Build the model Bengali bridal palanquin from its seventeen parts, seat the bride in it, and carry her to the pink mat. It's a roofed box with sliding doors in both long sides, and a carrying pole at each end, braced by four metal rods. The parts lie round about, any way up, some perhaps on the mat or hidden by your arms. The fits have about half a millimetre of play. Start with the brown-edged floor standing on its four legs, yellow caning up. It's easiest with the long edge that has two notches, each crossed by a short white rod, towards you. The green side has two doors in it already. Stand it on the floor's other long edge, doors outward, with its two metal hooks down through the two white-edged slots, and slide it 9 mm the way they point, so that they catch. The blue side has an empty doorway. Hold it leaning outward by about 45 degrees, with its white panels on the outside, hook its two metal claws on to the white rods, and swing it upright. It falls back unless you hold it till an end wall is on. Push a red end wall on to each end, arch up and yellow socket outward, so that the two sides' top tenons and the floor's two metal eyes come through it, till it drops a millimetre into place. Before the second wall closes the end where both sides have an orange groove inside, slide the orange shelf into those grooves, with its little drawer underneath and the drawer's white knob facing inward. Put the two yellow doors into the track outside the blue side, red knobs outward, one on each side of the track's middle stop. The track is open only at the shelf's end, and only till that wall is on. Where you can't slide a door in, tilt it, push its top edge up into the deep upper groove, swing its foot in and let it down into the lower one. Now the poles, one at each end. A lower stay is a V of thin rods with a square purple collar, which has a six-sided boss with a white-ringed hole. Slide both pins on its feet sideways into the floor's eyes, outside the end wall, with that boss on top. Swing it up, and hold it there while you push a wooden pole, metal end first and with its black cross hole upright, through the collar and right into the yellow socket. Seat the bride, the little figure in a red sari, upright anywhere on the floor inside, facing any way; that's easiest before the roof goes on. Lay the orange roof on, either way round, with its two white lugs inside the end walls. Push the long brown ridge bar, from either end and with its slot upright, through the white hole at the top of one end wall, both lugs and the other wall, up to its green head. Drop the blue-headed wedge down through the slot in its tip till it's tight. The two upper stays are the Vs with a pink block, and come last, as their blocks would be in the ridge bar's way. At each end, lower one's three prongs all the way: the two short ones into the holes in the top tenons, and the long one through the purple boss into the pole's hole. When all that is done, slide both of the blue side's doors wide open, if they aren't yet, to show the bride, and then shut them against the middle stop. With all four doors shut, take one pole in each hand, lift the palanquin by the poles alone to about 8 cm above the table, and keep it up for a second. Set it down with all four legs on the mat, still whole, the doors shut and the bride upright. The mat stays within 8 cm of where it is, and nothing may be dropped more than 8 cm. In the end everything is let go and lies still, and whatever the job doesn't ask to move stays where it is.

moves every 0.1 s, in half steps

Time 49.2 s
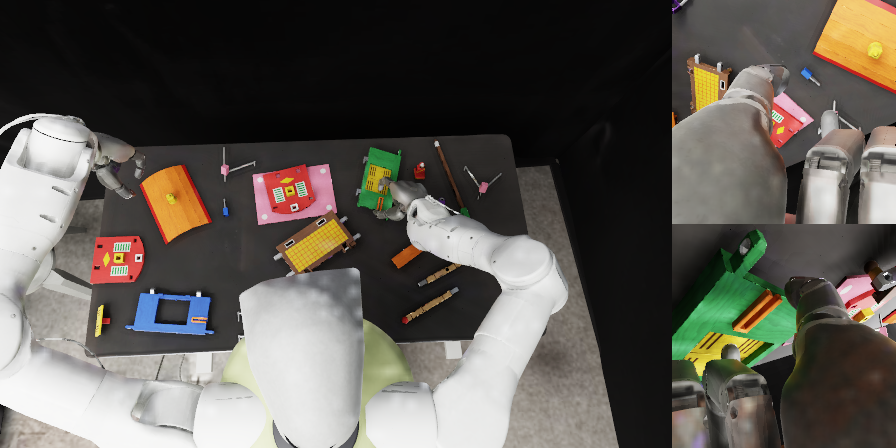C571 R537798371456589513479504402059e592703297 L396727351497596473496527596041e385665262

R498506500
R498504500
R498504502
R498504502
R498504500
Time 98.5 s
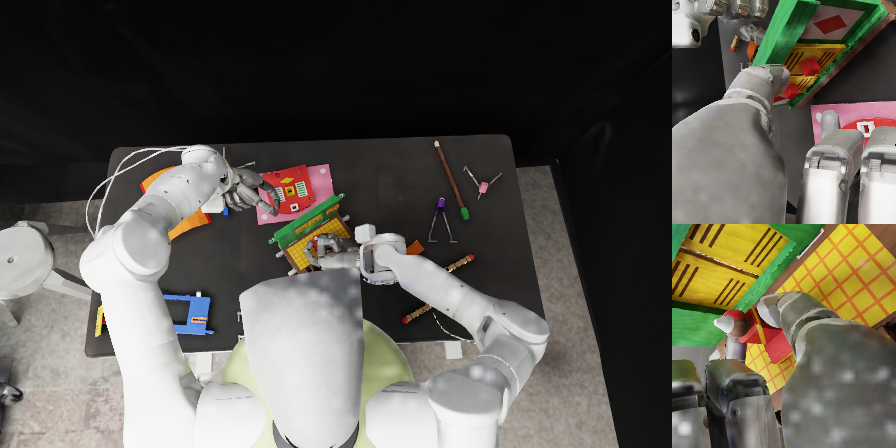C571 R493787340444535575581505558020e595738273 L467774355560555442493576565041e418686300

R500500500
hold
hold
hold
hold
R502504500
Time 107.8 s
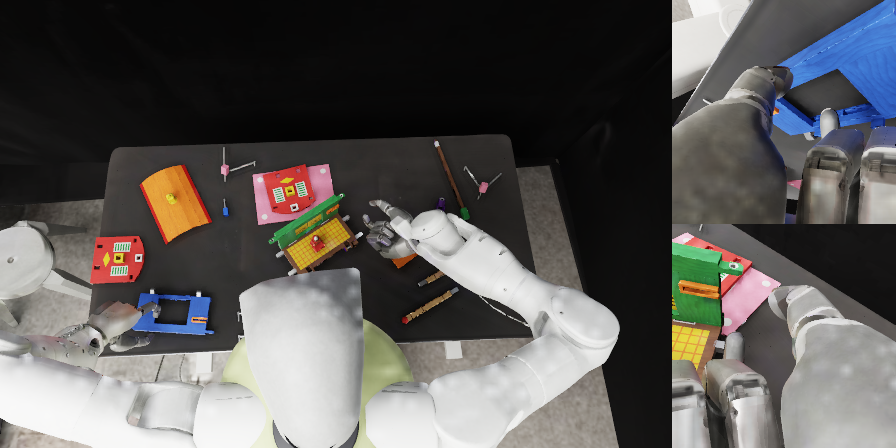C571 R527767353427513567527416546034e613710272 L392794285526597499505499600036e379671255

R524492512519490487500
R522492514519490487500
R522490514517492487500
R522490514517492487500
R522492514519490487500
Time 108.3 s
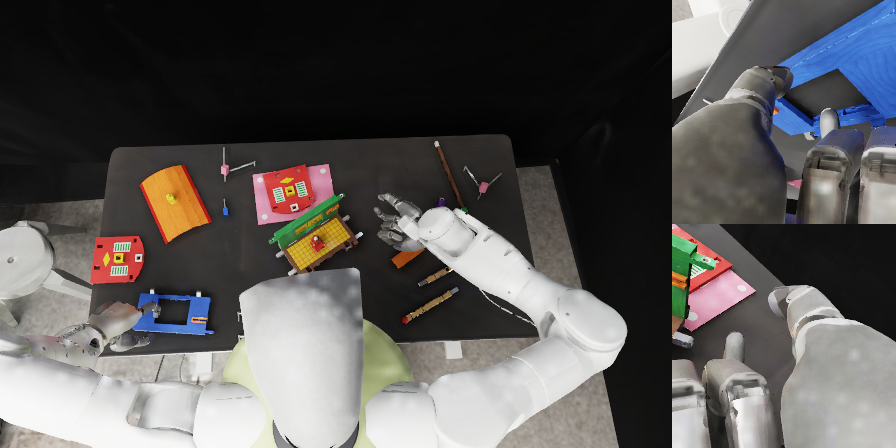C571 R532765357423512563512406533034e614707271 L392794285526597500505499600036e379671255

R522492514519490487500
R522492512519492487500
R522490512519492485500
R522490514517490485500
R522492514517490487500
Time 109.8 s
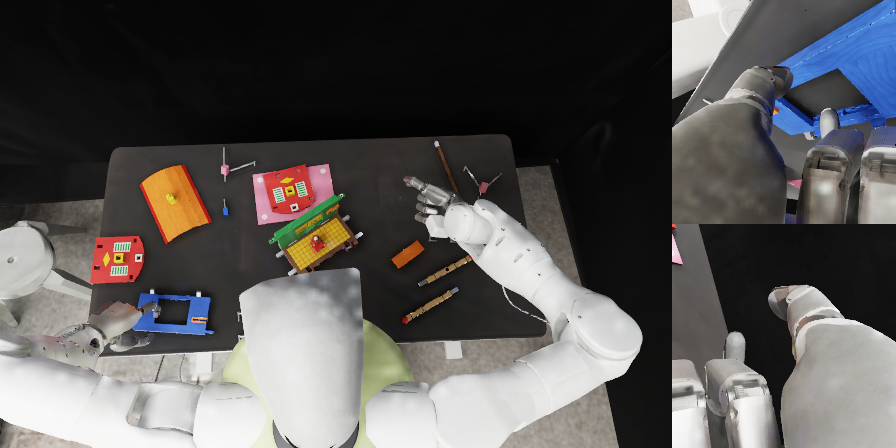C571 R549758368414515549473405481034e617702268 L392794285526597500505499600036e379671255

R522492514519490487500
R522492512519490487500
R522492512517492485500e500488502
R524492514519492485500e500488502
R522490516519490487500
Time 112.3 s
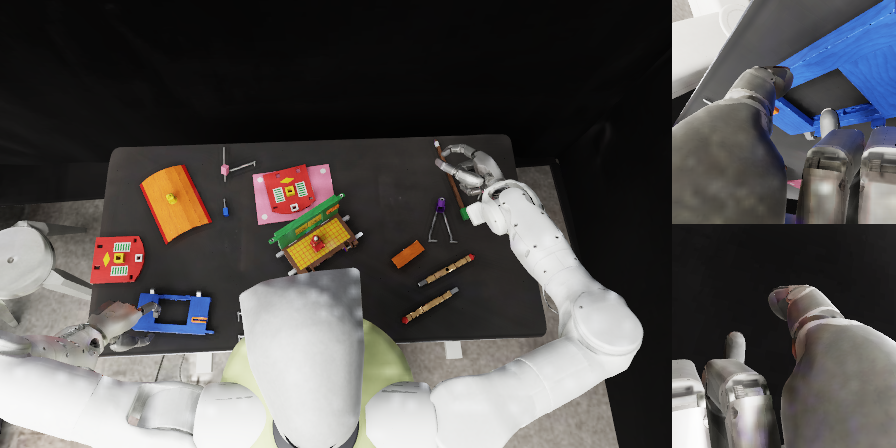C571 R569750380411529536454450426034e616699270 L392794285526597500505499600036e379671255

R506498503505496497500
R506498503503496496500
R506500503503498496500
R504500503505498497500
R504500503505498497500
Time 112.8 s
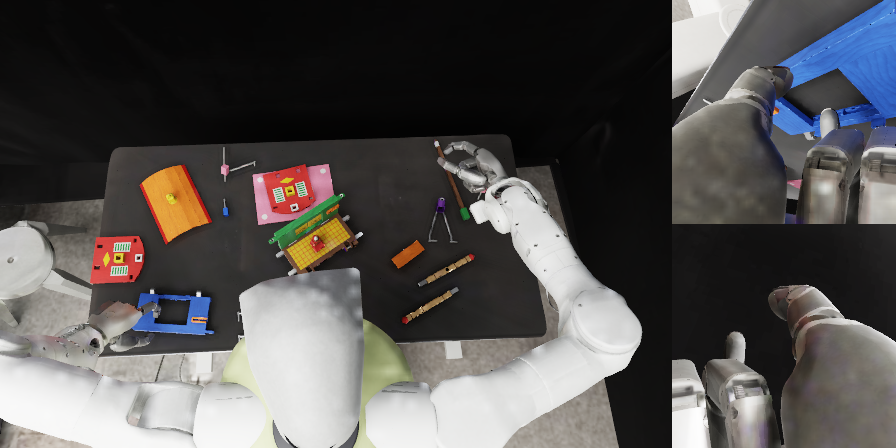C571 R571749381411530535454455423034e616699271 L392794285526597500505499600036e379671255

R506500503503498496500
hold
hold
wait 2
L500504500
L500506500
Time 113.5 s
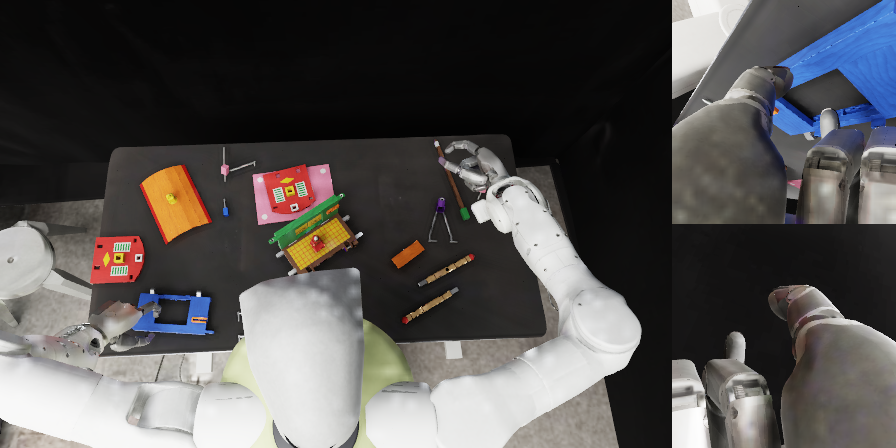C571 R571749381412531535454456423034e616700271 L392794285526597500505499600036e379671255

L502508500
L502508498
L500506498
L500506500
L502508500
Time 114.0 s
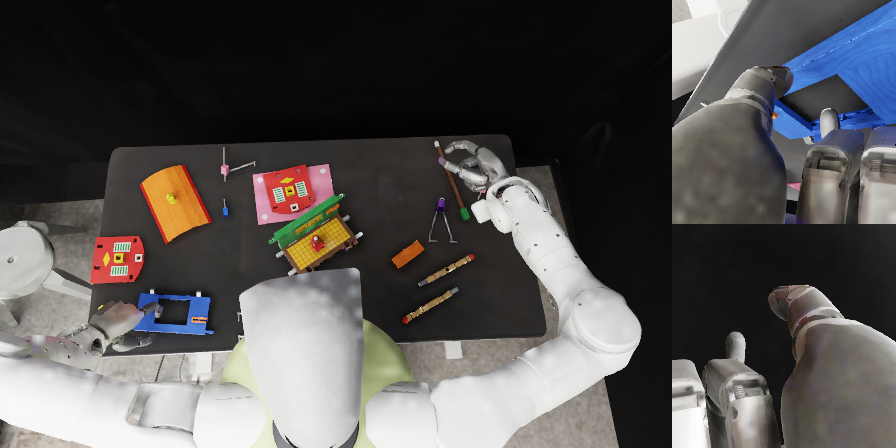C571 R571749381412531535454456423034e616700271 L392796285526597500505499600036e378673254

L502508498e493508484
L500508498e493506484
L500504500
L500504500
L502506498
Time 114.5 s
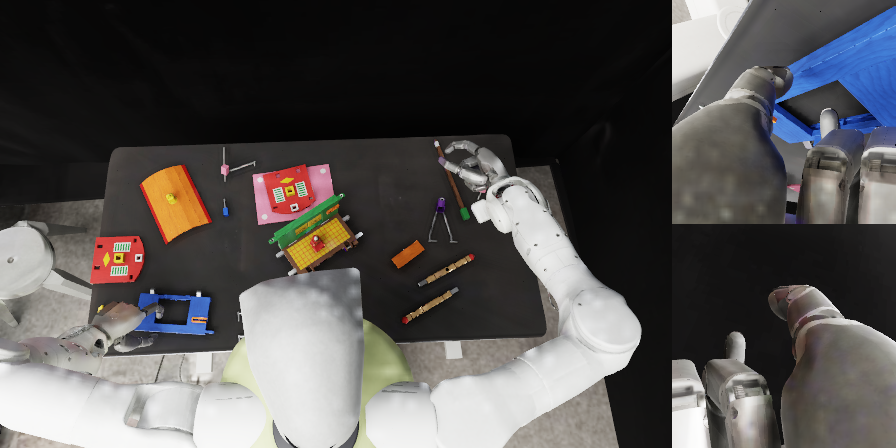C571 R571749381412531535454456423034e616700271 L393797285526597500505499600036e377675252

L502508498
L500508498
L500508500
L502508500
L502508498
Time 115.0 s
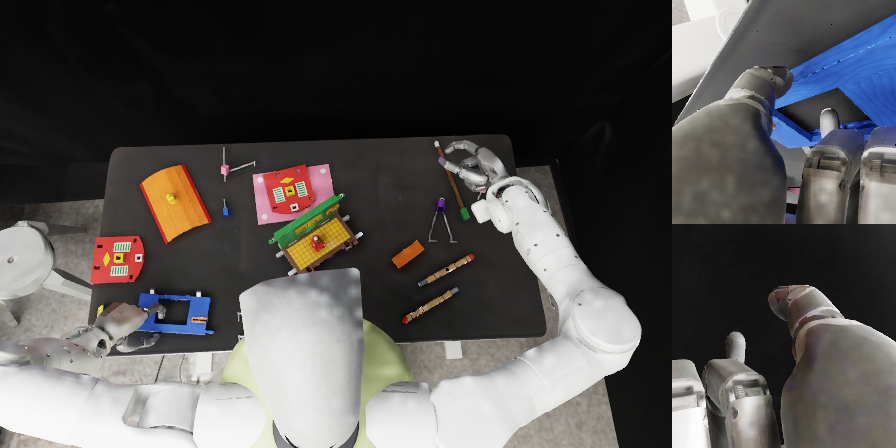C571 R571749381412531535454456423034e616700271 L393799285526597500505499600036e377677251

L500506498
L500506498
L502508498
L502508500
L500508500e495508485
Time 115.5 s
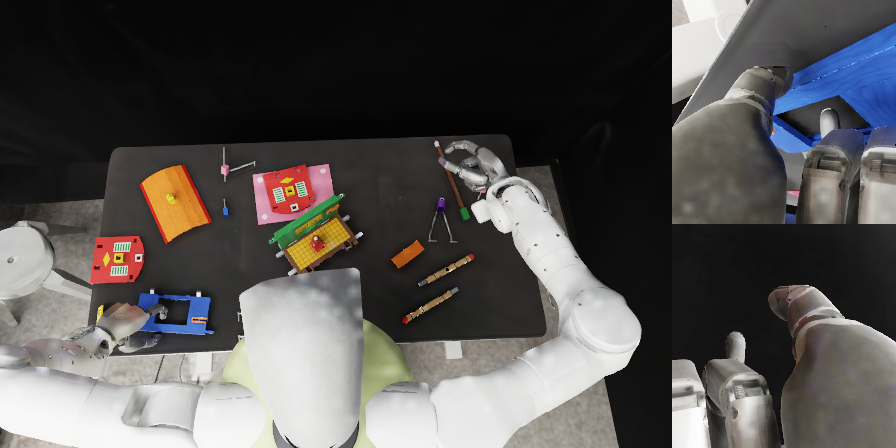C571 R571749381412531535454456423034e616700271 L394801285526597500505499600036e376678250

L500506498e495506485
L502506500
L502506500
L500508500
L500508498
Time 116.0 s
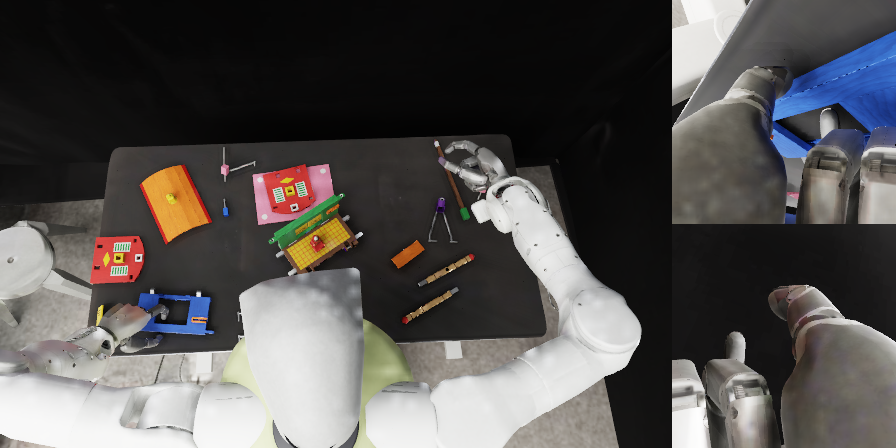C571 R571749381412531535454456423034e616700271 L394803285526597500505499600036e375680248

L502506498
L500504500500500502465
L500502500500500502465
L500500500500500500486
L500500500500500500486
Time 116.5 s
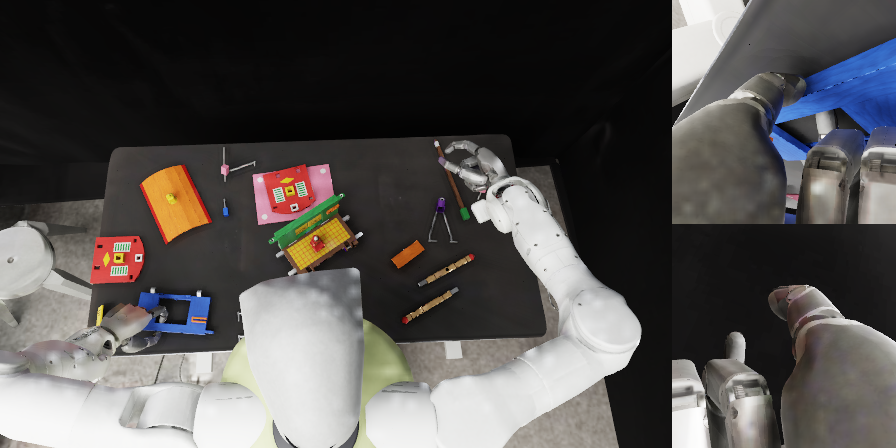C571 R571749381412531535454456423034e616700271 L394803285525597500505499600017e375680248

L500500500500500500486
hold
L500488500
L500476500
L500470502
L500472502
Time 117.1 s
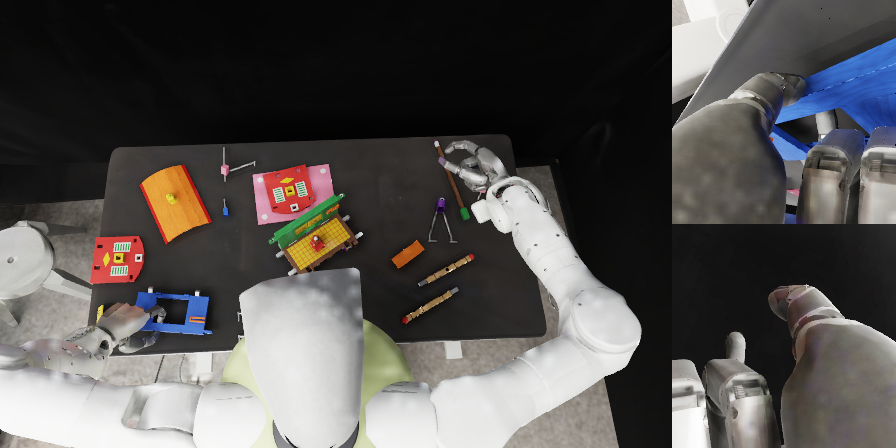C571 R571749381412531535454456423034e616700271 L394800284526597500505499600017e376677250

L506476509498498498490
L514478515497496493490
L516480515497496493490
L516480515497498493490
L516480515495498493490e511484518
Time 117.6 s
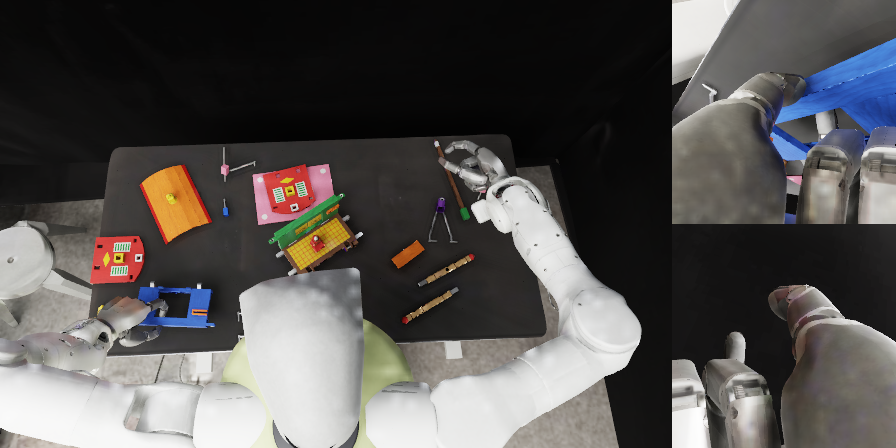C571 R571749381412531535454456423034e616700271 L398793288531595497502502600017e378672252

L516480515495496493490e513484521
L510488510
L510488510497498495490
L516486515497496493490
L517484517497496491490
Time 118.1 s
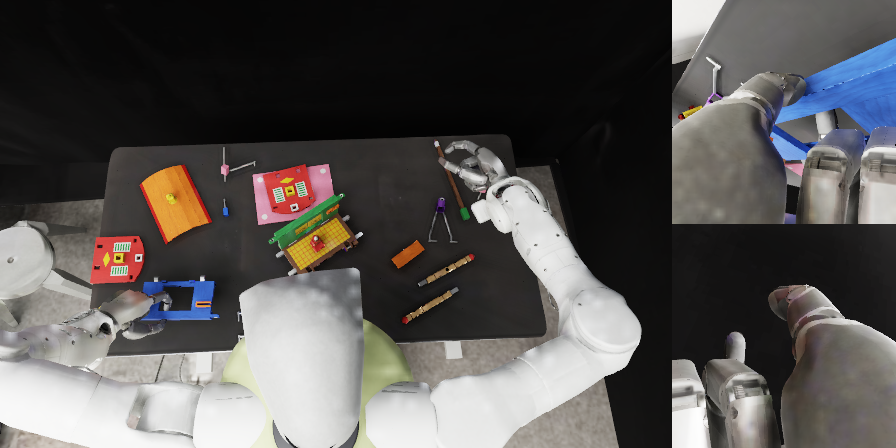C571 R571749381412531535454456423034e616700271 L401790291536593495499506600017e380669254

L517484517495496491490
L517482517495496491490e509488516
L517482517495496493490e511488518
L516486515495496493490
L518484515497496491490
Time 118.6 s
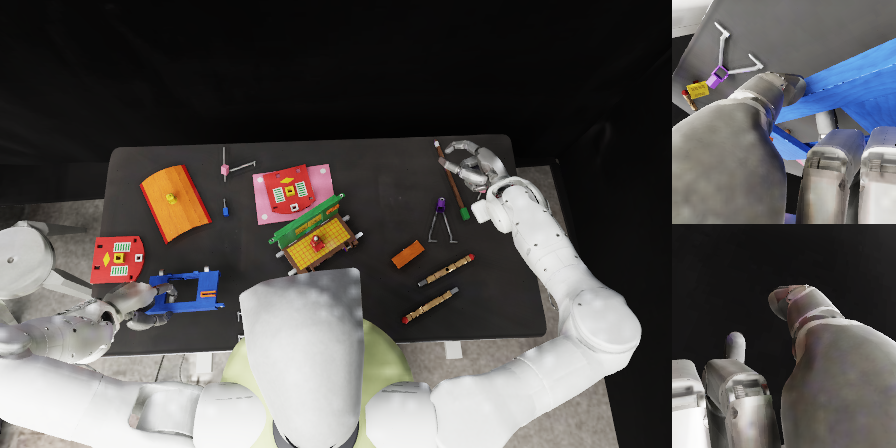C571 R571749381412531535454456423034e616700271 L406785295543590492495511599017e381666256

L518484515497496491490
L517484517495496493490e508490512
L517484517495496493490e510490514
L518484515495496493490
L518484515495496491490
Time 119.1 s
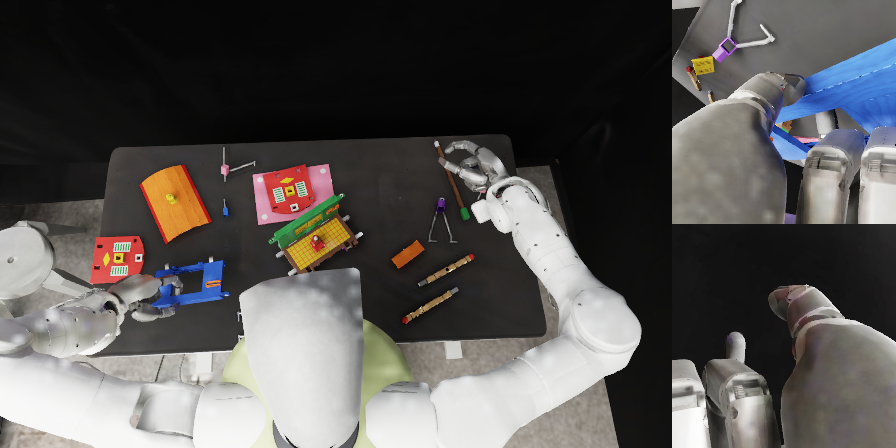C571 R571749381412531535454456423034e616700271 L410781299550586490492516598017e383665257

L517484517497496491490
L517484517497496493490
L518482515495496493490
L517482517495496493490
L517484517495496491490
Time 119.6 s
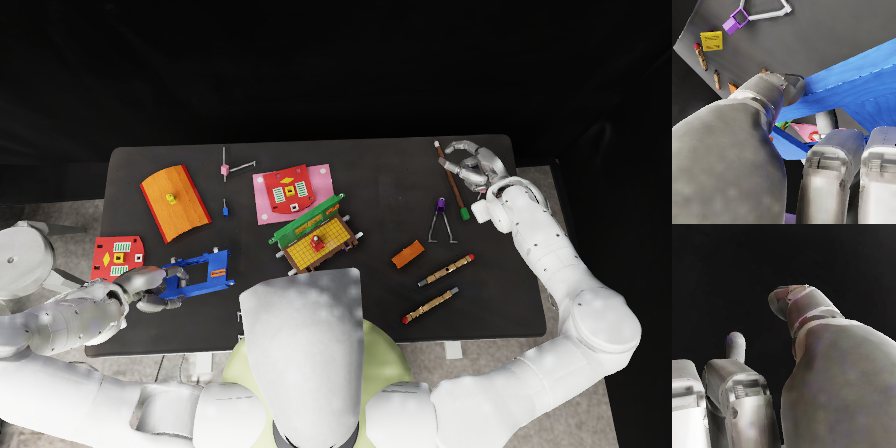C571 R571749381412531535454456423034e616700271 L415777303556582489490521597017e383663257

L517484517495496491490
L517484517495496491490
L516484515497496493490
L516484515497496493490
L517484517495496493490
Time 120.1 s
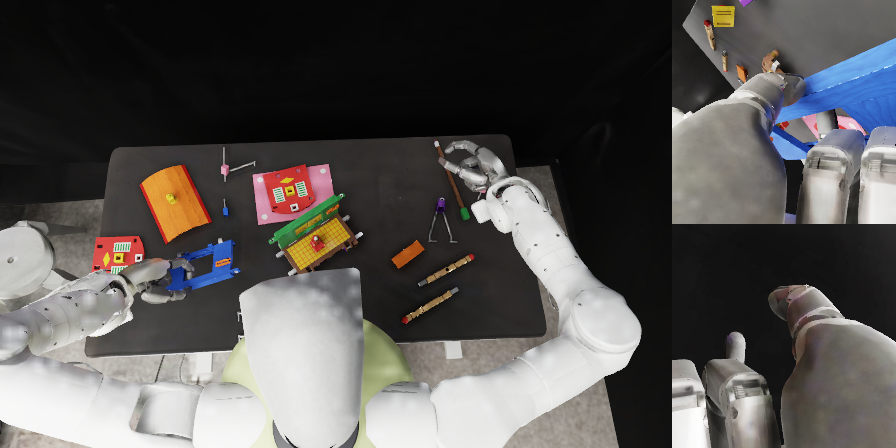C571 R571749381412531535454456423034e616700271 L420773307563577488487526596017e383663256

L517484517495496491490
L517484517495496491490
L518482515495496493490
L518482515497496493490
L515484517497496493490
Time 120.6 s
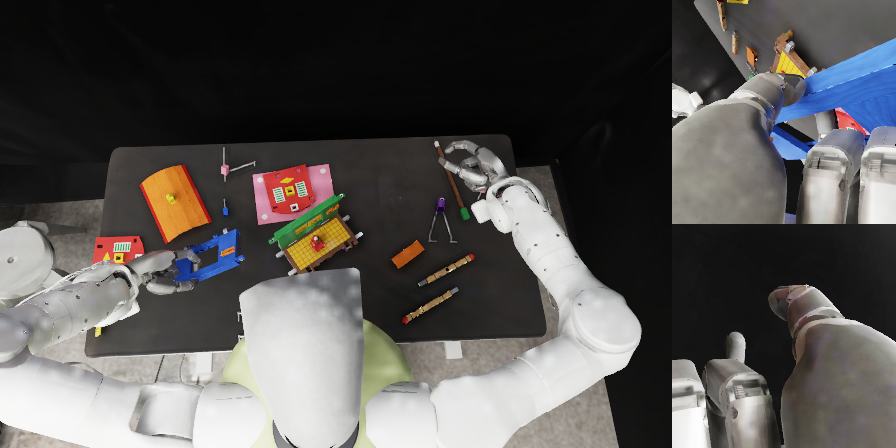C571 R571749381412531535454456423034e616700271 L424769312568572487486531594017e383663256

L515486517495496491490
L517484517495496491490
L518484515495496493490
L518484515495494493490
L518484515495494491490
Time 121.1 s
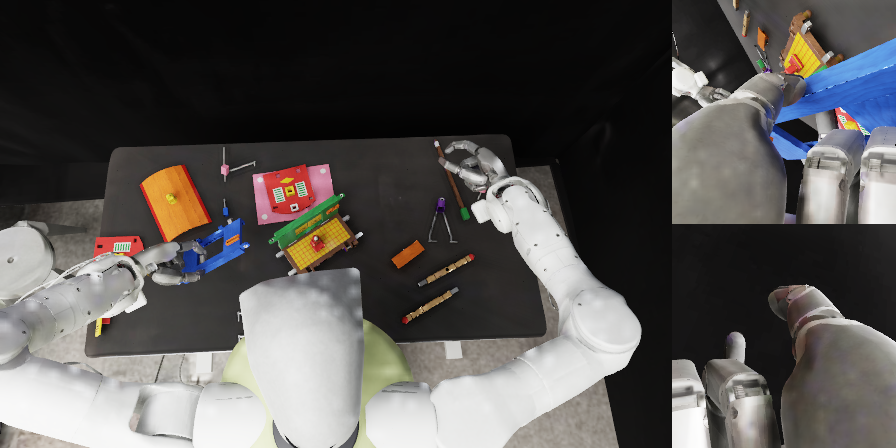C571 R571749381412531535454456423034e616700271 L429764316574566487484536592017e383663256

L517484517497496491490
L515486517497496493490
L516486515495496493490
L518484515495496493490
L518484515495496493490e493510493
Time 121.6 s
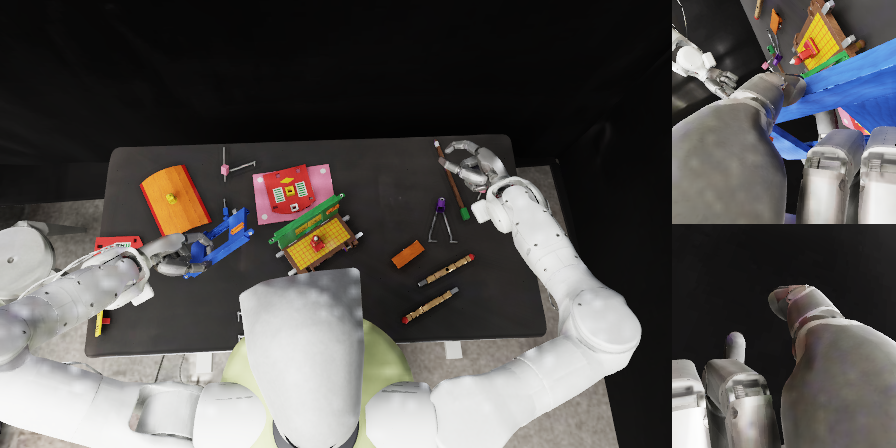C571 R571749381412531535454456423034e616700271 L433760320579560487484541590017e383664256

L518484515495496491490e492512490
L517482517495496491490
L515484517495496493490
L516486515495496493490
L516486515495496493490
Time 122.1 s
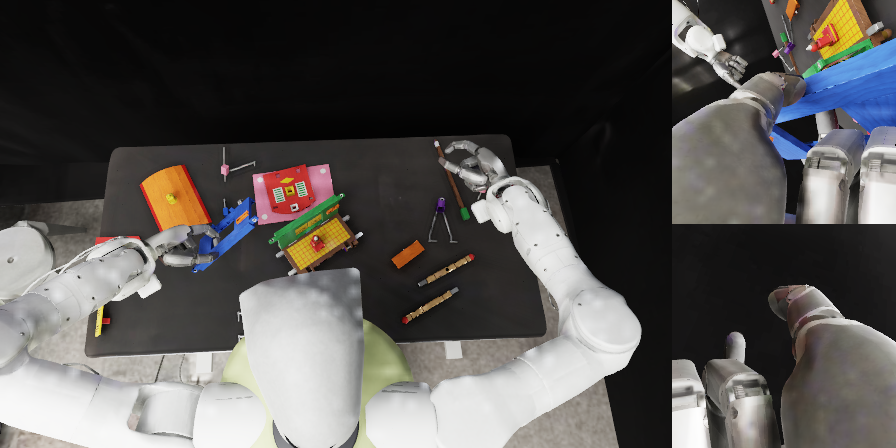C571 R571749381412531535454456423034e616700271 L438756324584553487484547587017e382665256

L518484515497494491490
L518484515497494491490e493512495
L518484515495496493490
L517484517495496493490
L515484517495496491490
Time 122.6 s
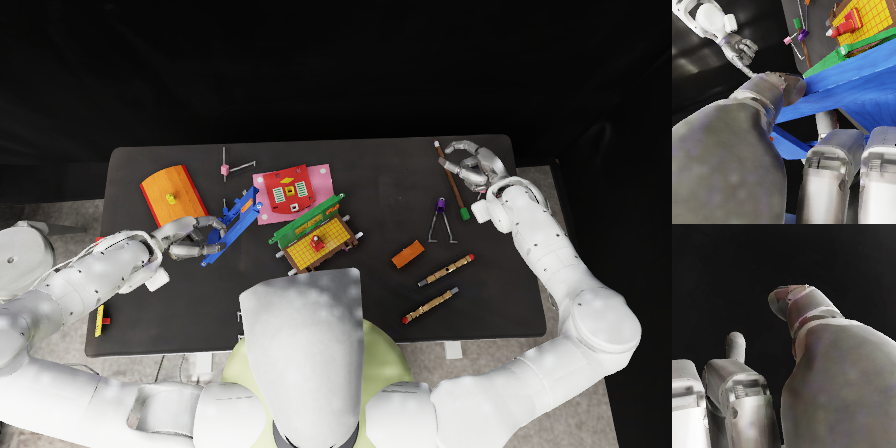C571 R571749381412531535454456423034e616700271 L443752328588546489483551584017e382667257

L516486515495496491490
L516486515495496493490
L518486515495496493490
L518484515495496493490
L516484515495496493490
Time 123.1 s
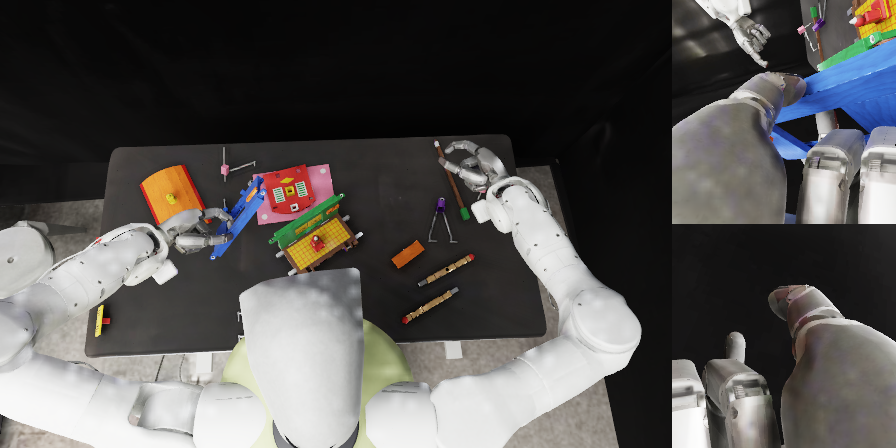C571 R571749381412531535454456423034e616700271 L447748332591539491484556581017e382667259

L517484517495496491490e497508504
L517484517495494491490e497508504
L516486515495494493490
L516486515495496493490
L518484515495496493490
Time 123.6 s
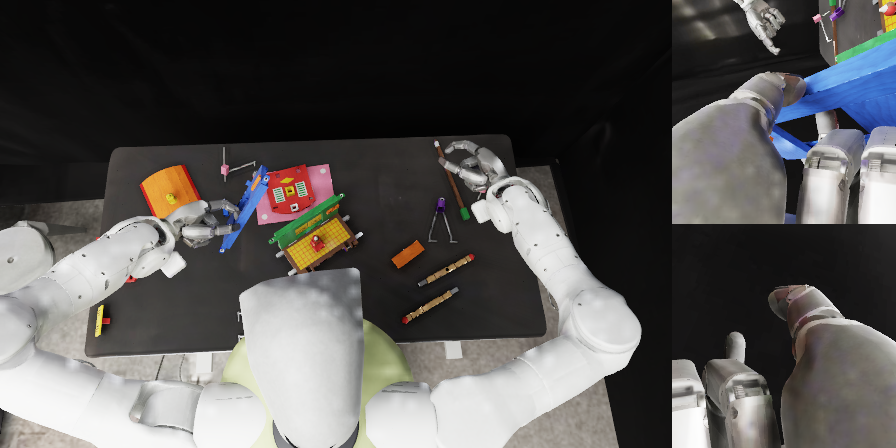C571 R571749381412531535454456423034e616700271 L452744337594532493485561578017e383668261

L518484515495496493490
L518484515495496491490
L516486515495496491490
L518486515495496493490
L518486515497496493490
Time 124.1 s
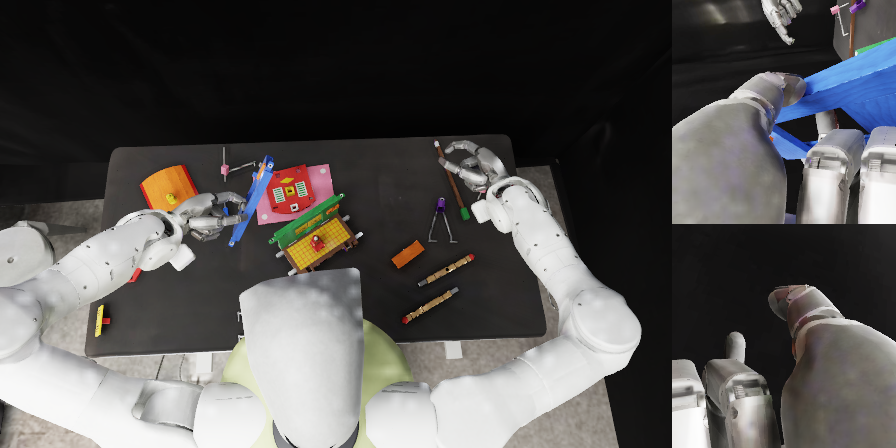C571 R571749381412531535454456423034e616700271 L456739340597525495487566574017e384668264

L516484515497496493490
L515484517495496493490
L518484515495496493490
L518484515495496493490
L517484517495494491490
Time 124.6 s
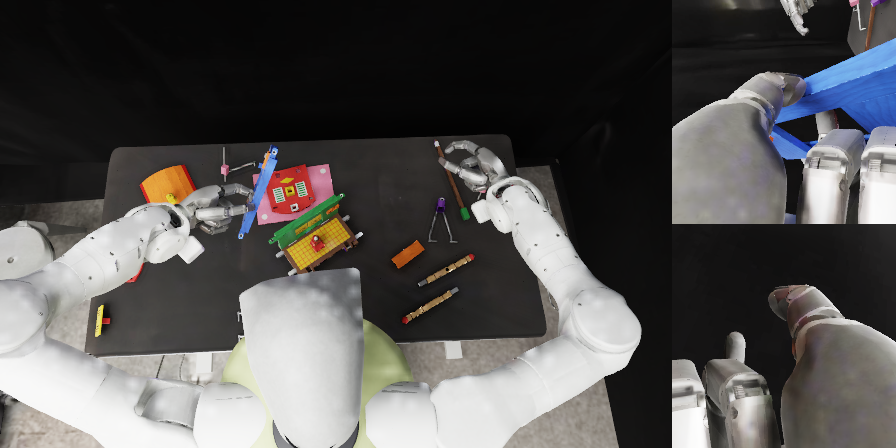C571 R571749381412531535454456423034e616699271 L461735345598518498488570571017e386667266

L518486515495496491490
L516486515495496493490
R489496496505496497500 L509492508
R477494492509490494500
R475492492510488492500
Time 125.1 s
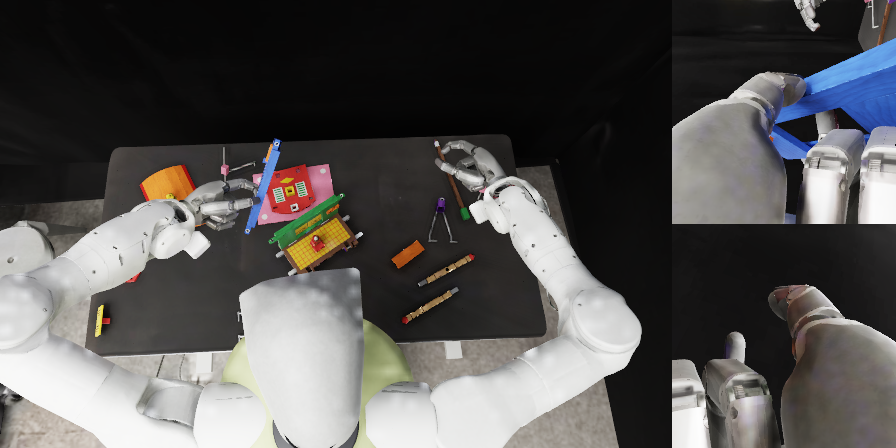C571 R568749380411533532457461419034e616699271 L463733347599514500490572569017e387667268

R475492492510490492500
R481494495507492493500
R481494495507492493500
R475492492509490494500
R475492492509488494500
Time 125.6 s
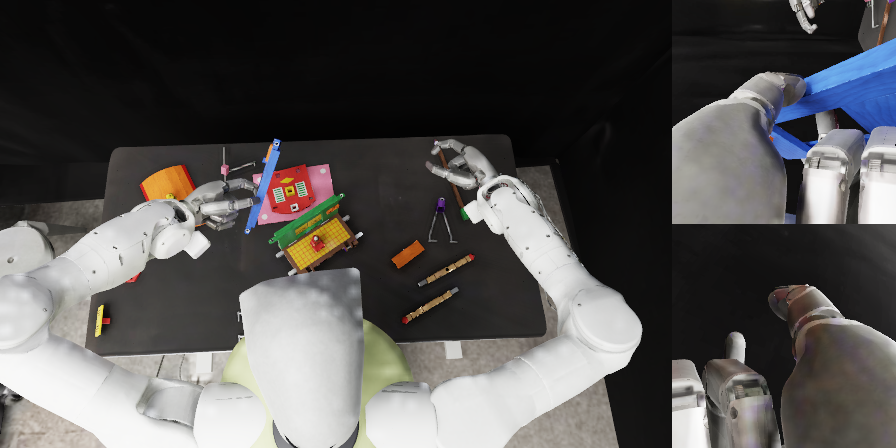C571 R562747378411537526462470412034e616699271 L463733347599514500490572569017e387667268

R475492492510488492500
R479494492507492493500
R481494493507492495500
R477494492509490494500
R473492491510490492500
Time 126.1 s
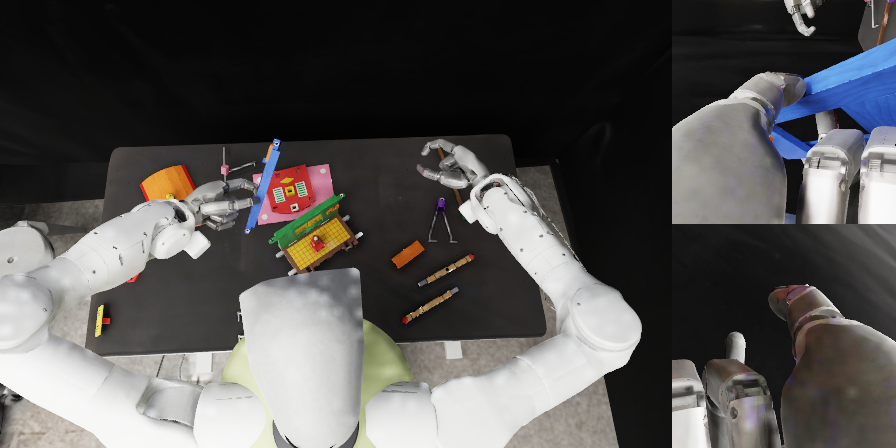C571 R556745376411541521469480407034e615698272 L463733347599514500490572569017e387667268

R473492491510490492500
R481494493507492493500
R481494493507490493500
R477492492509490494500
R473492491509488494500
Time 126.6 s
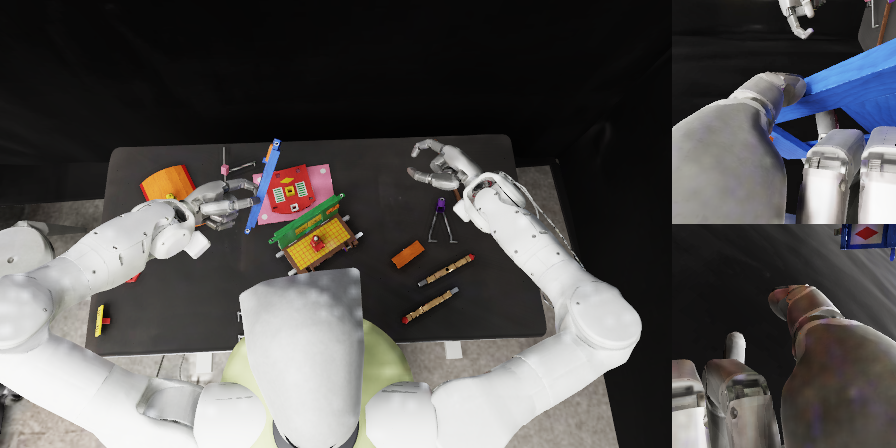C571 R550744373412545516477489403034e615697273 L463733347599514500490572569017e387667268

R475492492510488492500
R479494494507492493500
R479494494507492495500
R475494492509490494500
R473492491510490492500
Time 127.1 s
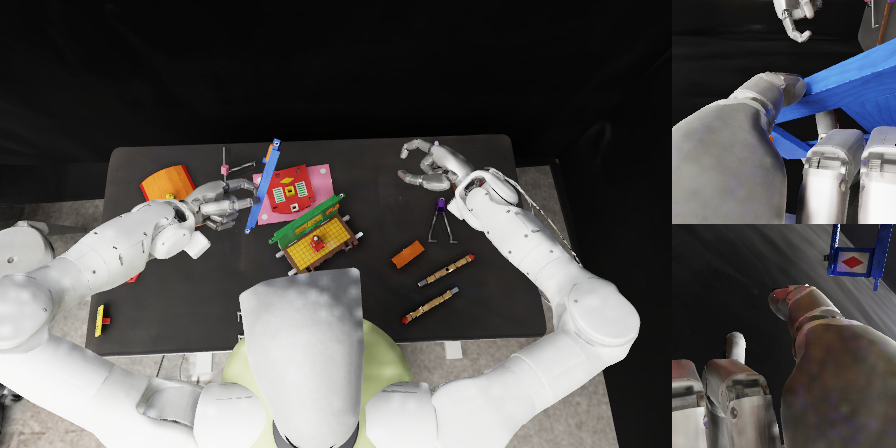C571 R544742371414550512485498401034e614697274 L463733347599514500490572569017e387667268

R475492492510490492500
R481494493507492493500
R481494493507490493500
R477492492510490492500
R473492491510490492500
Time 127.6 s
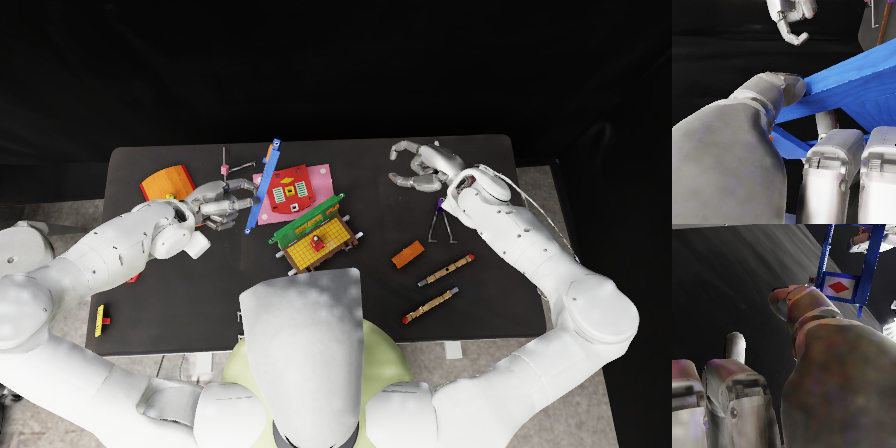C571 R538741369417555509494506400034e614696275 L463733347599514500490572569017e387667268

R475492492510490492500
R481494495507492495500
R479494494507492495500
R475494492510490492500
R475492492510488490500
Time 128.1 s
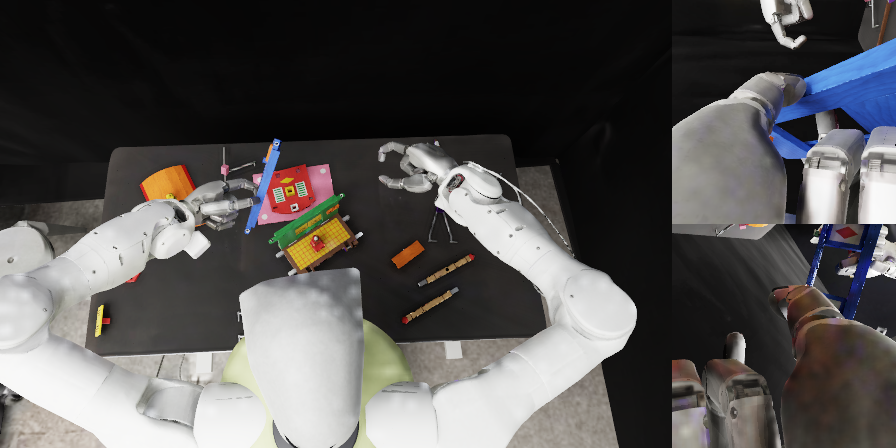C571 R532739367421561506504515401034e612695277 L463733347599514500490572569017e387667268

R475492492510490492500
R481494493507492495500
R481494493507492493500
R477492492510490492500
R473492491510490492500
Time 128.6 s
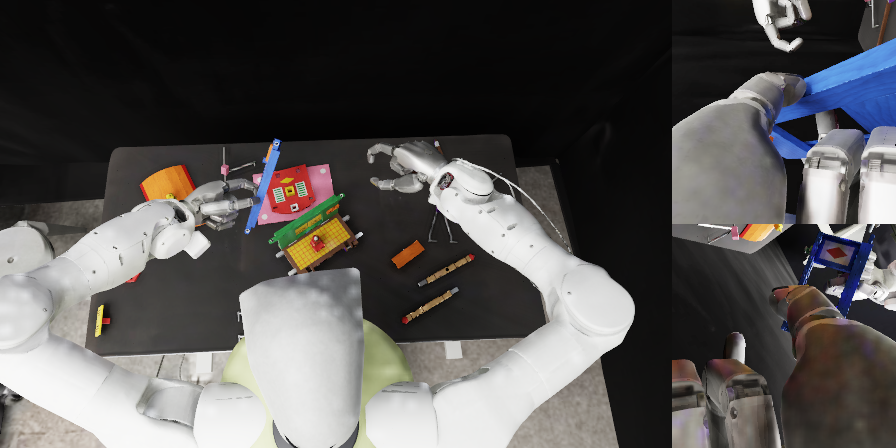C571 R526737365425566504514522403034e611693279 L463733347599514500490572569017e387667268

R473494491510490492500
R483494495509494494500
R483494493509494494500
R477494492510490492500
R473492491510490490500
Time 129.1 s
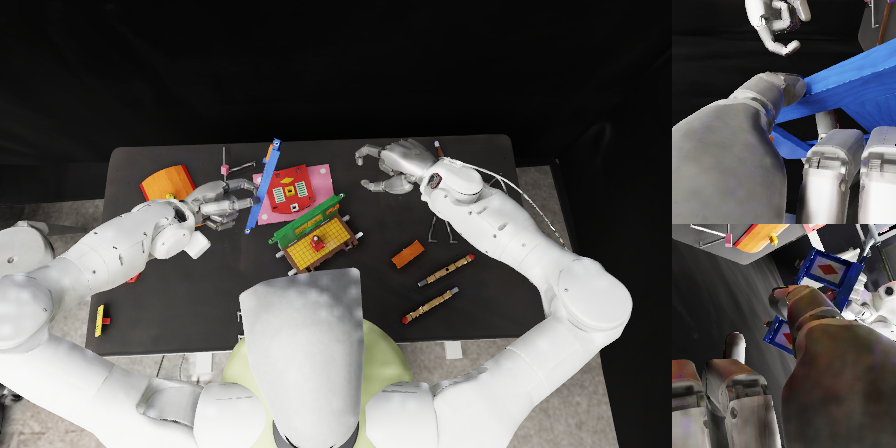C571 R520735363430572505523529407034e609692281 L463733347599514500490572569017e387667268

R473492491510490490500
R483494493507492493500
R483496493507492493500
R477494492510492492500
R473492491510490490500
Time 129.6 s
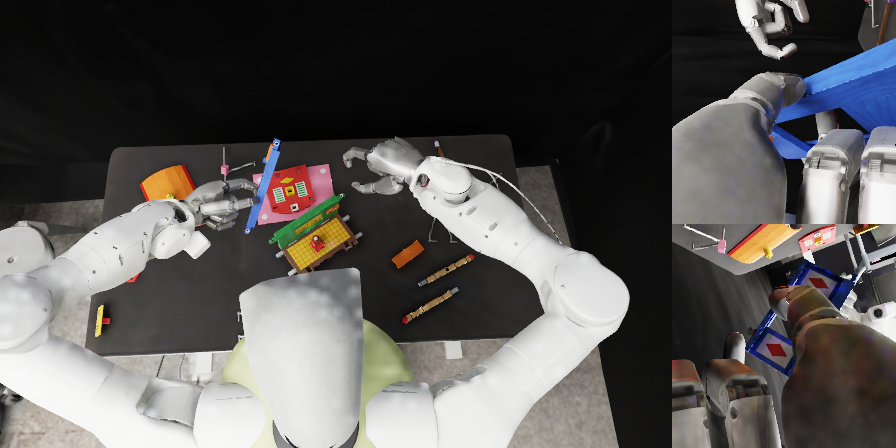C571 R514734361436577505533534412034e608690284 L463733347599514500490572569017e387667268

R473492491510490490500
R483496493507494495500
R485496493507494493500
R477494492510492490500
R473492491510490490500
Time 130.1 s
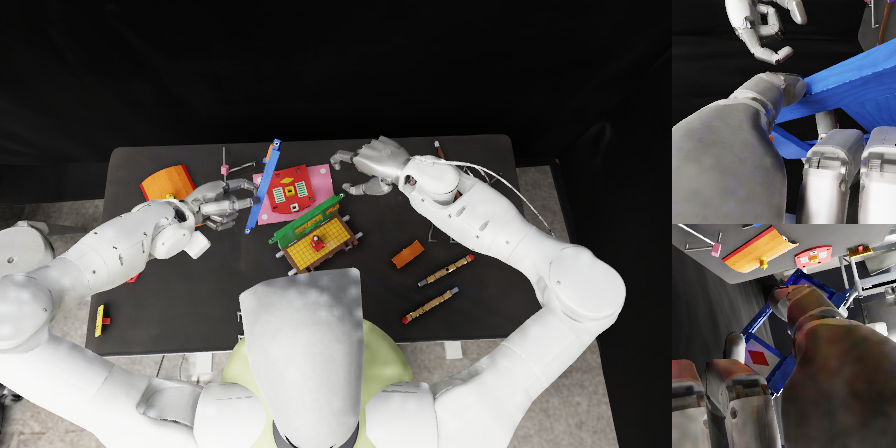C571 R508732359442581508543538418034e605688286 L463733347599514500490572569017e387667268

R475494490510490490500
R483496493507494493500
R483496495507494493500
R477494492510490492500
R475492490512490490500
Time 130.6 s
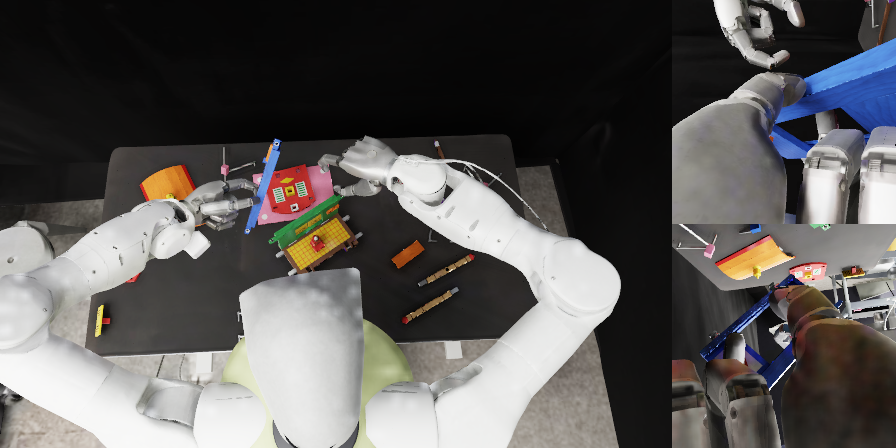C571 R503731357448585511552541425034e602685288 L463733347599514500490572569017e387667268

R475492490512490490500
R485496495507494493500
R483496493507494493500
R477494492510492492500
R473494491510492490500
